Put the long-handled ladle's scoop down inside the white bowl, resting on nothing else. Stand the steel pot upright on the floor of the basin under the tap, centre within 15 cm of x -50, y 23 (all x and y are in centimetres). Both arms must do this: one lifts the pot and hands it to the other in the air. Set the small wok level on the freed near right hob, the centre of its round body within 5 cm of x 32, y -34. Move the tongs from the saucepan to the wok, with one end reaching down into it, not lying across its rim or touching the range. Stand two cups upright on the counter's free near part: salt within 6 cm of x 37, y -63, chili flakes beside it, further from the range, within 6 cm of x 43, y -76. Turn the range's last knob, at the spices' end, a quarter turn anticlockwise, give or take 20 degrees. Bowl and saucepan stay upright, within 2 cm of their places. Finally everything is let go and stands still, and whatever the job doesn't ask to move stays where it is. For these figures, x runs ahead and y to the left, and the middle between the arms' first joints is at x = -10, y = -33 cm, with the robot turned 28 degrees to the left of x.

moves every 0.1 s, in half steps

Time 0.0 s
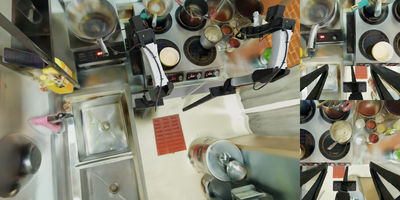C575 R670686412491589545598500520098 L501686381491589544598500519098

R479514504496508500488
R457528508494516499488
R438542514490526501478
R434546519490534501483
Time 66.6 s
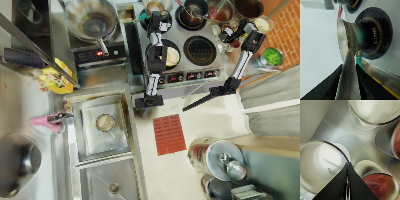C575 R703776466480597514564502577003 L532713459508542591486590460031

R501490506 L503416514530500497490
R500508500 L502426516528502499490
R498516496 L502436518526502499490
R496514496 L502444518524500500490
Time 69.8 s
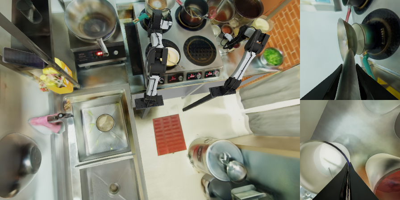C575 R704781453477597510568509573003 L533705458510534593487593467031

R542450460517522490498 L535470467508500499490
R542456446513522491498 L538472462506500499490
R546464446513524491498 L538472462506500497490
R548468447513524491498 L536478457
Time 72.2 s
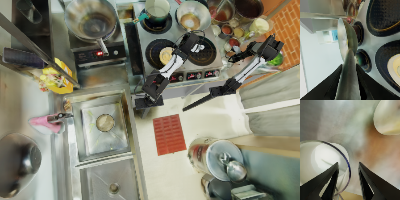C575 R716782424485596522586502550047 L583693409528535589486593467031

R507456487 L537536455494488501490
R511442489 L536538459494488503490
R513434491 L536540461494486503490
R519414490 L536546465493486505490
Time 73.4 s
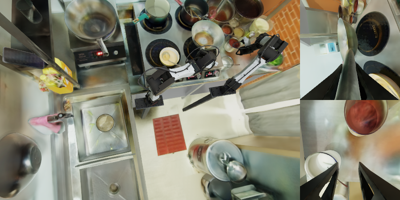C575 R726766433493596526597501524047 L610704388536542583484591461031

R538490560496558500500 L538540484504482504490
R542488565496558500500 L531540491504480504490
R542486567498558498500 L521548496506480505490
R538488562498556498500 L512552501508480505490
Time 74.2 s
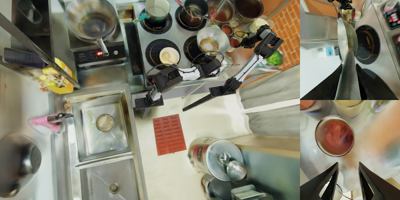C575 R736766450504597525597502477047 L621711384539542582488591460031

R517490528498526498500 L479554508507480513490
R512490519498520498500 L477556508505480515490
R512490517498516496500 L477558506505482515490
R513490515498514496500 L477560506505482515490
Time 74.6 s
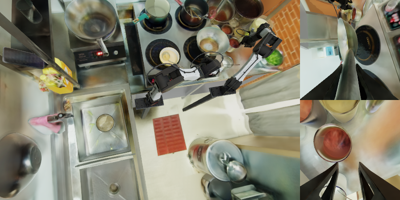C575 R737766453505597524595503468047 L621713384539541582489591460031

R514490520498514496500 L477562506505482515490
R514490522498514496500 L477562506504482517490
R512490519498514496500 L475562506504482517490
R509490513498510496500 L475554506505482515490
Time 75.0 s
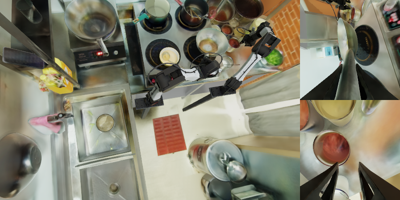C575 R739766456507597523592503461047 L621715384539541582488591460031

R507490509498506496500 L475550506505482515490
R506490505 L475546506505482515490
R505490507 L475544506505482515490
R505490507 L475544506505482515490
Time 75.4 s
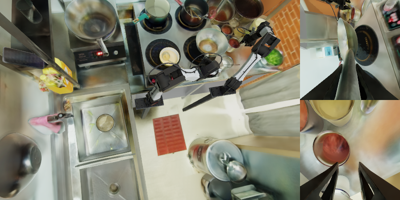C575 R739766456507597522591503460047 L621716384539541583489591460031

R505490507501500494500 L476544504505482515490
R505490507 L473542505505484515490
R504494504 L473528507505486513490
R504494504 L477508510505486509490
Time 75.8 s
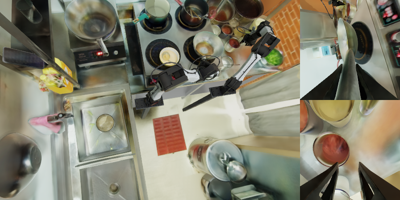C575 R739765457509597522591501460047 L620723383534544583484590459031

R502496502 L483490510508488503490
L487484509506490501490
L493486505504494500490
L500490502
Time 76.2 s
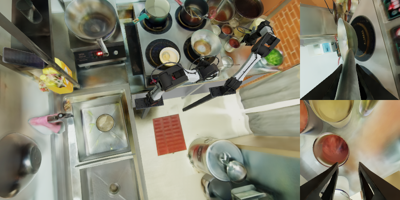C575 R740765457509597522591501460047 L618722385529542586485591461031

L502492500
L504492498
L504492498
L504492498
L504492498
L504494500
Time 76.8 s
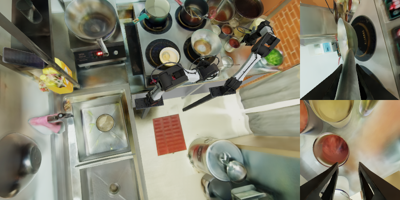C575 R740765457509597522591501460047 L618722385529541586486591461031

L502496498
hold
hold
hold
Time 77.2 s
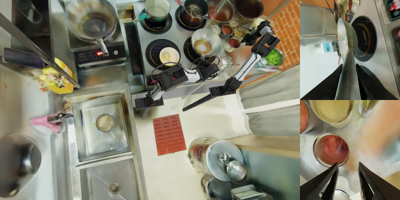C575 R740765457509597523591501460047 L618721385529541586486591461031

hold
hold
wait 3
R501528510 L500510502500502498490
R504554522 L500522504502504498490
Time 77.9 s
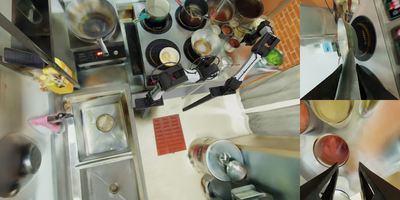C575 R740765457510597523592501460047 L618722385529542586485591461031

R504554521 L498522504
R508572523 L495530506
R510576521 L493538507502504500490
R514554523 L495536508
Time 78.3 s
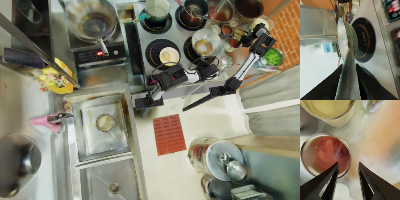C575 R740776460508597522592501460047 L618723384531540586486591462031

R512542519 L495540508
R508528517 L495542510
R510520519 L493546509
R509524515 L493552509
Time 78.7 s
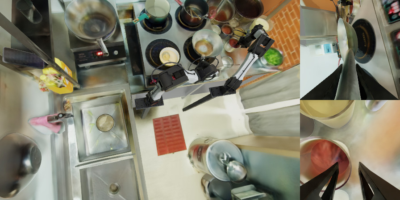C575 R741780461509597522592501460047 L619723384533539586488592463031

R507522509 L493554509499502506490
R505520507 L493556509499502508490
R503512506 L491550509499502508490
R505508507 L493546509499502506490
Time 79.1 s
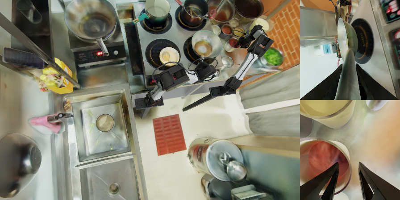C575 R741782462509597522592501460047 L619726384533540586487592463031

R506508505500500500460 L493540509
R504508504500500500460 L493538509
R502510502500500500473 L491538507
R500510498498500500492 L491540507499500506490
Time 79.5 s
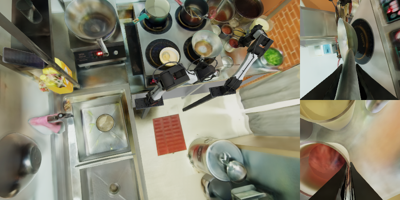C575 R741781463510597523592501460008 L619727385533539586487592463031

R500510498498500500493 L491536505499500506490
R500510498498500502493 L496524504
R498508498 L500506502
R498508496 L502496500
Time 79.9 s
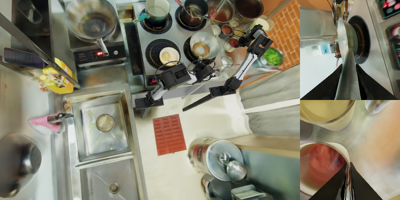C575 R742781463510597523592500460008 L618731385532541586484591463031

R499508494 L502496500500500500533
R499508494 L500498500500500500533
R499508494 L498502498498500502528
R499508494 L491528491491502513500
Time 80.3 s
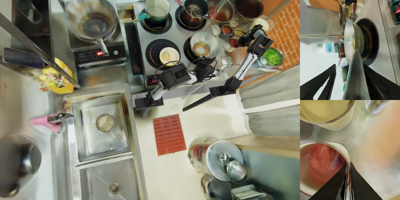C575 R742781463510597523592500460008 L619726387534533588494594467063

R499508494 L487538489488504519500
R498508496 L487538489488504519500
R499508494 L487538489488504519500
R499508494 L487536489488502519521
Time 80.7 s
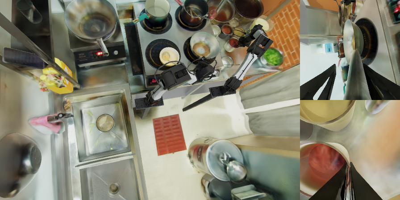C575 R742781463510597523592500460008 L619727386534534587492594466068

R499508494 L489532491490502517521
R498508496 L491526493493502513511
R498508496 L493522493493502509500
R498508496 L493526493495502510500
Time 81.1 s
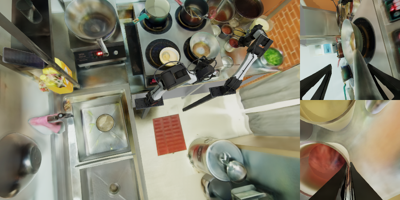C575 R742781463510597523592500460008 L619728386534537587489593465084

R498506496 L492524495495500510500
R498494496 L494518497497500506500
R498482496 L496516498
R498474496 L498512498
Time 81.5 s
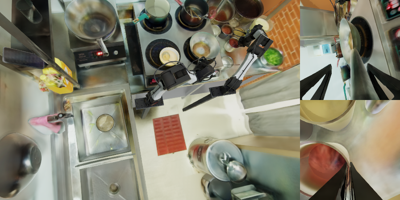C575 R742781463510597523592501460008 L618729386533539586486592463084

R498472496 L498510498
R498466498 L498510498
R498460498 L498510498
R500454498 L498510500
R500448498 L498508500
R502444500 L500506500
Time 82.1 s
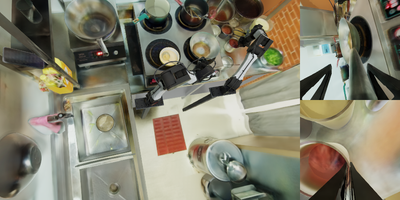C575 R741781462509597521592501460008 L618730385533539586486592463084

R504442504 L500506500
R503444506 L502504500
R505444509506500497493
R507444511506500497493
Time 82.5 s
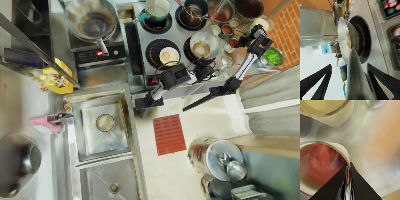C575 R741781461508598519592501460008 L618731385532540586485592463084

R507444511507500495493
R507446511506500497493
R507446513507500495493
R507448513509500495493
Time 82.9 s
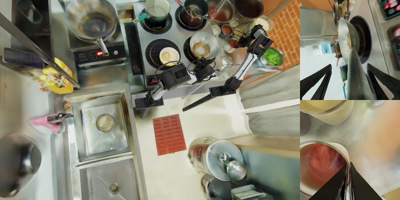C575 R740781460507598518591500460008 L618730385533540586486592463084

R509450515509500495493
R510452519511500495493
R510458521513500495493
R508470521511500495493
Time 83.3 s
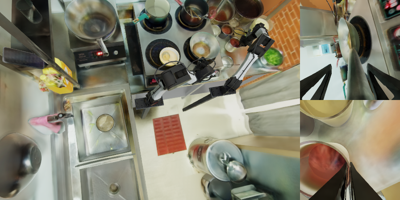C575 R741776460508598519591500460008 L618730385533540586486592463084

R506484517508500497493
R503498512
R501506508
R499506506
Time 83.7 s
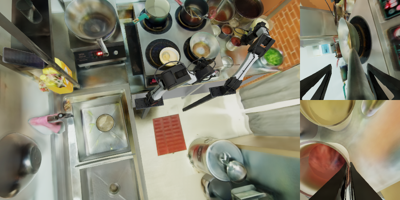C575 R742774462510597521591500460008 L618730385533540586486592463084

R500506504
R498506502
R498506502
R498508500
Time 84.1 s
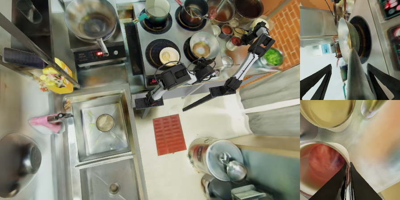C575 R742774462510597522591500460008 L618730385533540586486592463084

R498506500
R498506500
R498506500
R496506500
R496508498
R496508498
R503508470498502502493 L493492485
R510508445498504502493 L489486471
R516506417498508502493 L484482462
R527484408502510498493 L478478456
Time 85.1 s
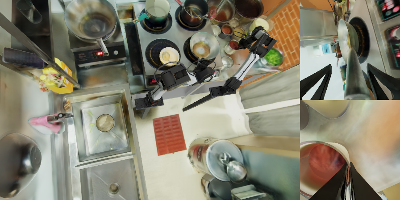C575 R740780452506598517591501458008 L617730382533539586486592463084

R539464428509510493493 L476474461
R544456438513508489493 L474476463
R538462440511506491493 L472480463
R529474435509506493493 L472486463
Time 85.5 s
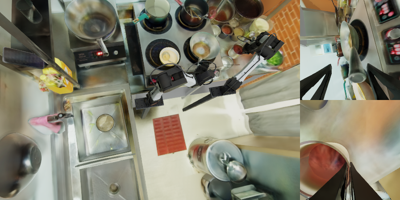C575 R746776440510598519588501452008 L616726377533539586487592464084

R522484426504506496493 L472486463
R520488420504506496493 L472484463
R522486424504506496493 L472486463
R524482422504506496493 L466480462496496502500
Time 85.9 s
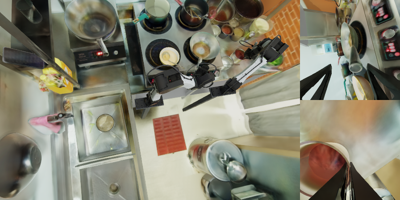C575 R748777427510598519585501448008 L614724372534539586487592464084

R526482422505506494493 L460478462496494498500
R522484426504504496493 L455476463494494497500
R514506443 L445472482489490485500
R508526461502500496493 L436468502484484476500
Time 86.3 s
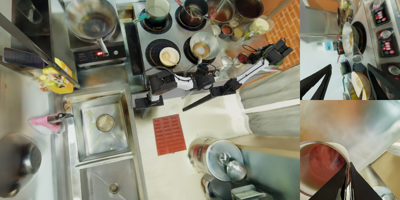C575 R753776416513597519583500444008 L610718368534539586494592461084

R500532480 L428466515479480468500
R493530489 L428466521476478463500
R495528493 L430470519474480461500
R493534491 L434474515472482461500
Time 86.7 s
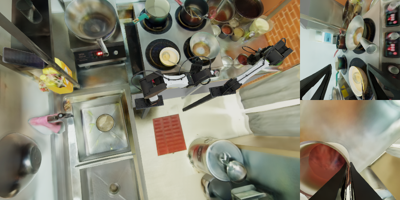C575 R754778416516596522583499444008 L600710373531539587518587454084

R487534487 L436474514472484461500
R482536484495498508493 L438474514472484459500
R480534482493500507493 L442468514472486459500
R480534480493500507493 L444464514472486457500
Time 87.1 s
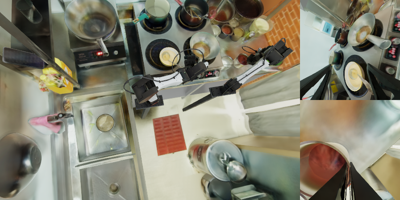C575 R755778417516596523583499444008 L590705377529543586541575448084

R480532480493500507540 L448458513472486455500
R482532480493500507540 L449456511473486453500
R482530480493500507528 L449456511473488453500
R484528478491500507500 L449458509473488453500
